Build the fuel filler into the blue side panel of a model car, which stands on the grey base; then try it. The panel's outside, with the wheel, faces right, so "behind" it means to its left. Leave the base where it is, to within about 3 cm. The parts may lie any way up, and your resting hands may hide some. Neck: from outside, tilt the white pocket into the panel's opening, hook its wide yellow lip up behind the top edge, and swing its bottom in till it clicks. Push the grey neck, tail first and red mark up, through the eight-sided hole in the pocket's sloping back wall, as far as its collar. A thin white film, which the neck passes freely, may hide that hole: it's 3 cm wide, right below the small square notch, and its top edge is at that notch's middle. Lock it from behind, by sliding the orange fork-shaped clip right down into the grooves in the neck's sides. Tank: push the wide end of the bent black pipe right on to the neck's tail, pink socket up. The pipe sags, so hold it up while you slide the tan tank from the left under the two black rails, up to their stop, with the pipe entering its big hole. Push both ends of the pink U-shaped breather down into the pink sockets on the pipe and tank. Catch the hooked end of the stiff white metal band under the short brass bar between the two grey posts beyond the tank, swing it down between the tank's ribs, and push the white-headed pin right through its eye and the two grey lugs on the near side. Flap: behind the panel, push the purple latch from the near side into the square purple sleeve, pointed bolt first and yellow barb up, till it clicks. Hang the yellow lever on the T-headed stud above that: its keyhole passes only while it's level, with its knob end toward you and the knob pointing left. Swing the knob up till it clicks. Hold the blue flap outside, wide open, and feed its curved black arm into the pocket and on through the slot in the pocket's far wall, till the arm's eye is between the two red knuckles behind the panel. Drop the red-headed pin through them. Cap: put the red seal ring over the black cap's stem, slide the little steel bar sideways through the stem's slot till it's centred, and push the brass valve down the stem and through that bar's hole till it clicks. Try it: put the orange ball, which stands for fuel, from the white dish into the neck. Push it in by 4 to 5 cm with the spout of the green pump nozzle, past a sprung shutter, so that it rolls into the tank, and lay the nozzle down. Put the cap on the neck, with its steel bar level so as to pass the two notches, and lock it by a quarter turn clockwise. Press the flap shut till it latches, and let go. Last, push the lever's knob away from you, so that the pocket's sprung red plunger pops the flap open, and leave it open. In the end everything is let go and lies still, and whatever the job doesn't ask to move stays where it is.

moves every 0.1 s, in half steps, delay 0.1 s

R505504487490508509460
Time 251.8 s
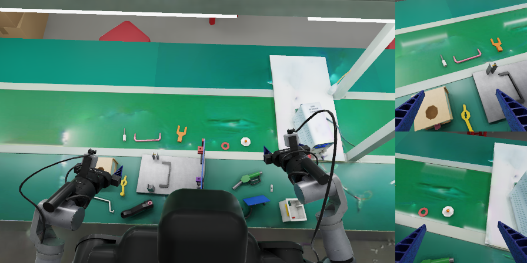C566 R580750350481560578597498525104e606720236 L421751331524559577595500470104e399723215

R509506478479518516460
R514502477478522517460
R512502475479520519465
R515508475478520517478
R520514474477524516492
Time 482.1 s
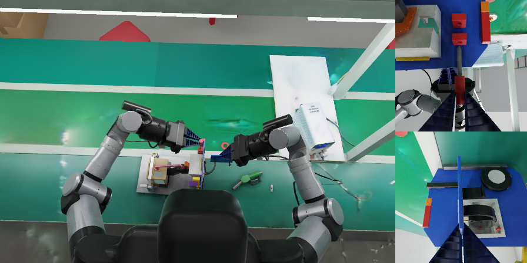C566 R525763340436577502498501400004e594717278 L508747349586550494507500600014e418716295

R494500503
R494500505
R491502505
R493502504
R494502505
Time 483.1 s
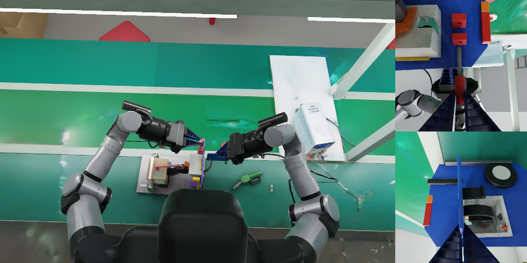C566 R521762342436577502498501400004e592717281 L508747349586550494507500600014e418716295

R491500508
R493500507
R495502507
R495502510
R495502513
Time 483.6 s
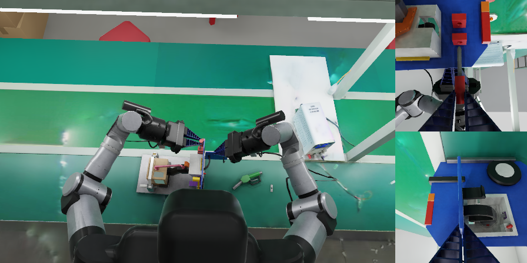C566 R519762344436577502498501400004e590717283 L508747349586550494507500600014e418716295

R498502513499502499497
R501502513
R501500513
R502502511500502500497
R502502511500506500497
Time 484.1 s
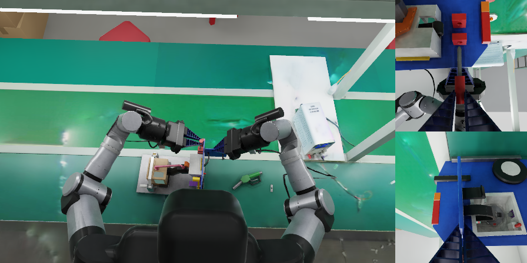C566 R519762347436577502497500400004e589716285 L508747349586550494507500600014e418716295

R504502510
R501500504
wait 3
R503500506
R504500510500502500497
R505498512500506500497
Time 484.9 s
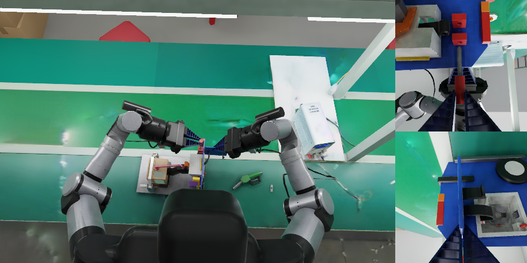C566 R520763349436577504493500400004e589716284 L508747349586550494507500600014e418716295

R507498513500510500497
R505500509500508500497
R508500506500514500497
R511500506500520500497
R508500503501512499497
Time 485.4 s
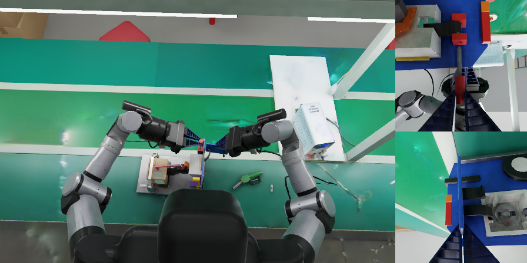C566 R521763351437577511481499402004e590717283 L508747349586550494507500600014e418716295

hold
hold
hold
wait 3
R500500500500500500508
hold
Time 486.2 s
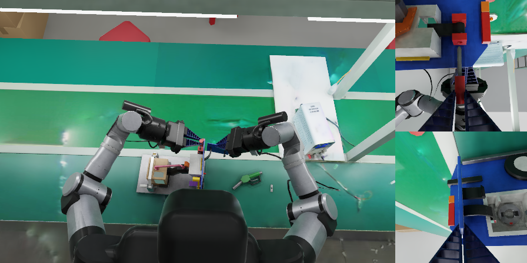C566 R522762351438577513480500402004e591717281 L508747349586550494507500600014e418716295

hold
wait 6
L499504501
L499508501500498497490
L499508501
L499508501
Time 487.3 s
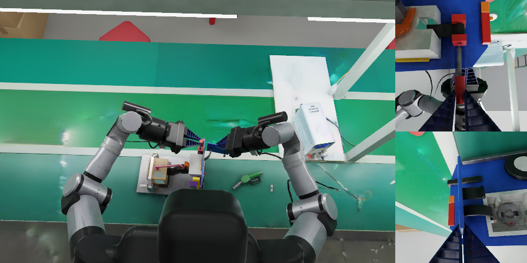C566 R522762351438577513480500402004e591717281 L508748348587550494507500600014e418717295

L498508504
L498510504
L499510501
L499512501
L497514503
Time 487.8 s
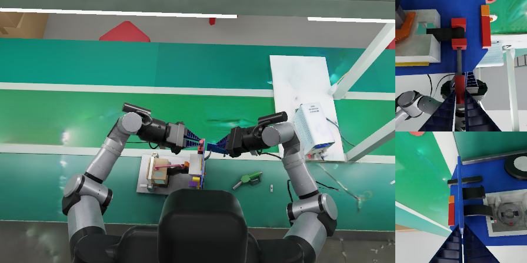C566 R522762351438577513480500402004e591717281 L508749349587549494507499600014e419718294

L499514501
L499514501
L499512501
L499512501
L499514501
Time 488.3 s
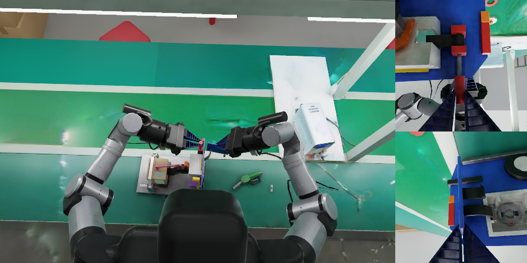C566 R522762351438577513480500402004e591717281 L508751349587549494507500600014e419718294

L500512500
L500512500
L499516501
L499516501
L499512501
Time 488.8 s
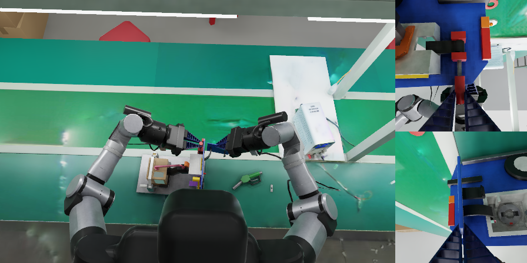C566 R522762352438577513480500402004e591717281 L508754349587549494507499600014e420719294

L499512501
L499514501
L499514501
L499512501
L499512501
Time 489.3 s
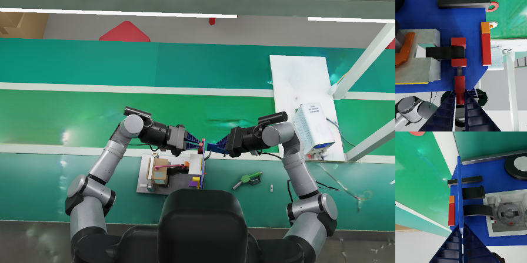C566 R522762351438577513480500402004e591717281 L508756349587549494507500600013e421719294

L499514501
L499516501
L499516501
L500500500500500500490
hold
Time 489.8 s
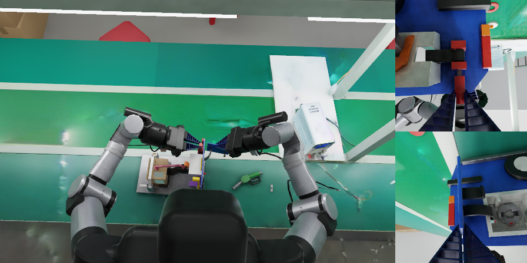C566 R522763351438577513480500402004e591717281 L508756349587548494507499600013e421720294

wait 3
L497498500
L496496501500498503490
L496500501
L496504501
L496506501
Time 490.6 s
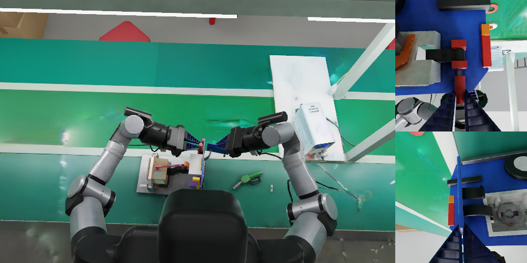C566 R522762351438577513480500402004e591717281 L508756349587550494507499600014e421719294

L496510501
L496512501
L496516501
L496516501
L496516501
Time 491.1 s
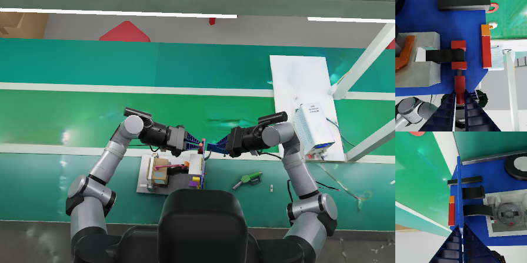C566 R522763351438577513480500402004e591717281 L508757349587549494507499600013e421720293

L500500500500500500490
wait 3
L497500500
L493496501499498501490
L494496500
L494502500
L496506501
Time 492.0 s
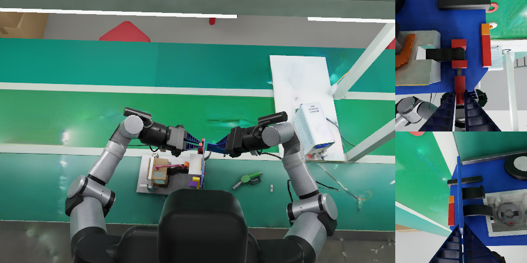C566 R522762351438577513480500402004e591717281 L508756349587549495507499600014e420720293

L496508501
L494510500
L494512500
L496514501
L496512501
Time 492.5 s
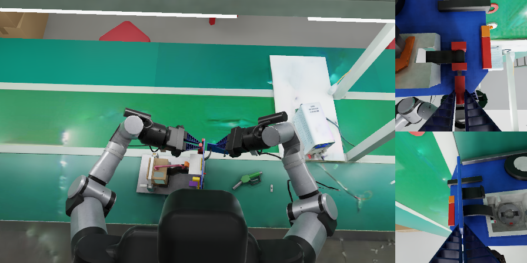C566 R522763351438577513480500402004e591717281 L508757349587549495507500600014e421720293

L496510501
L494510500
L494510500
L496512501
L496510501
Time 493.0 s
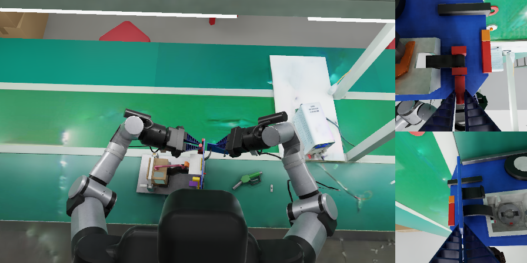C566 R522762351438577513480500402004e591717281 L508759349587549494507499600014e421720293

L496506501
L494506500
L494506500
L496506501
L496506501
L497506500
L497506500
R500500500500500500514 L496506498500500503514
R500500500500500500512 L496506498500500503514
R500500500500500500507 L497504500499500501511
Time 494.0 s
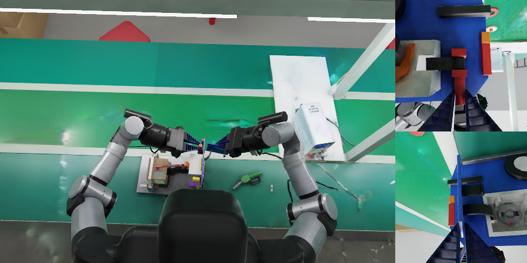C566 R522762352438577513480500402016e591717281 L507760349586550494507500600024e421720293

L501496501
L503494500
L503496500
hold
R516480496 L480484502
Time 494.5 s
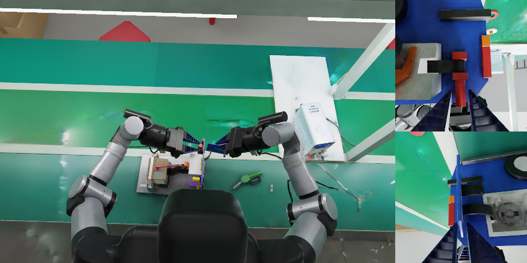C566 R522762352438577513480500402016e592716281 L507760349587550494507500600026e420720293

R531462493 L457470504501500499500
R540454493 L456466508511504500540
R539454492 L467468506517510504540
R523474495 L477464507525514507532
R504494499 L481462512532516508514
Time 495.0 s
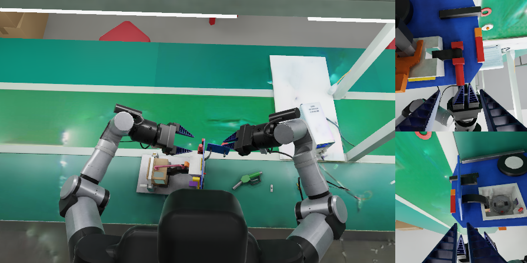C566 R530753350438577513480500402016e596713280 L498752350585552495513489599067e416716294

L484466509532518508505
L484468509532518508500
L483474505534518510500
L483478499534518510500
L482486492532520508500
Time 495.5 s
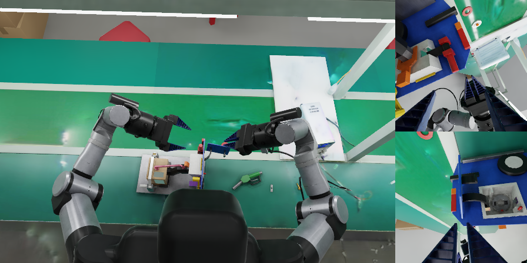C566 R530753350438577513480500402016e596713280 L494744352580560498531462587072e412711295

L482492489532520508500
L481502482532518508500
L481508477532518508500
L481516471532518508500
L482518468534516510500
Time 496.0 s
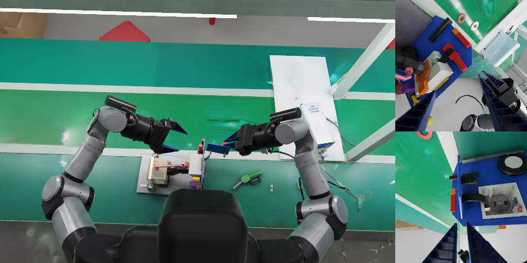C566 R529753350438577513480500402016e596713280 L489745347575566504549441565072e405711290

L480520467532518508500
L480518467532520508500
L479520468532516508500
L482520465532518508500e474518454
L482520465532518508500e477516454
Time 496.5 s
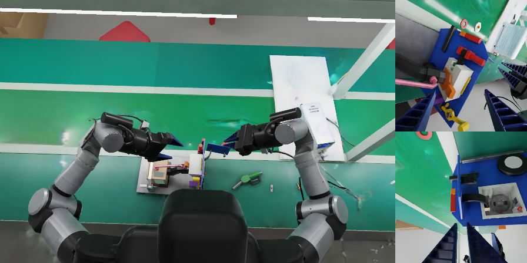C566 R529753350438577513480500402016e596713280 L484750339570570513563431535072e397713280

L482518465532518508500
L479520465532518508500
L482520465532518508500
L482520465531518510500
L482518465531518510500
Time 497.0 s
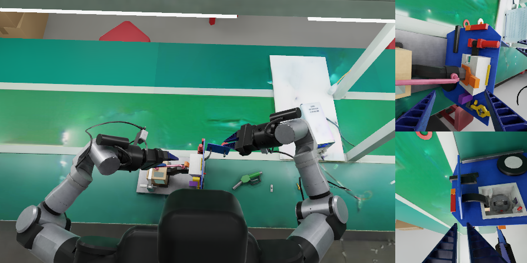C566 R529753350438577513480500402016e596713280 L479755330568570522572430502072e390715267

L480520467532518508500
L480520464531518507500
L480520464529516508500
L482520465531516510500
L482520465532518508500
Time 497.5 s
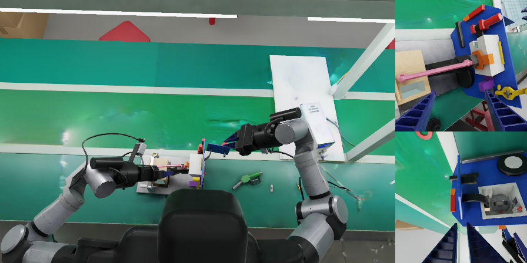C566 R529753350438577513480500402016e596713280 L474760322566568532575441470072e385713252

L480520464531518507500
L479528459529516508500e493492425
L479534454529516508500e499490422
L482540448528516507500
L481546447527514508500
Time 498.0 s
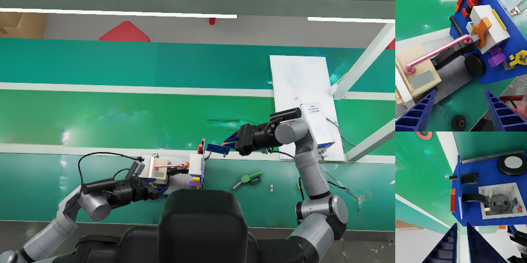C566 R529753350438577513480500402016e596713280 L469767312568561541571461442072e382710235

L486538458515510505500
L486540458513508505500
L484548453520510507500
L484554444518510505500
L483554445517510506500
